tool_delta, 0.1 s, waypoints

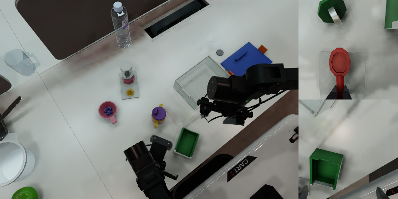R 219 644 186, -15 98 -11, 97 12 -22, 76. L 16 737 48, 10 97 23, 92 0 -39, 7. Camera 772, 0 93 37, 100 0 0

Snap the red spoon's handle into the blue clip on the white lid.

R500500501499500501499 L501501508499499501493
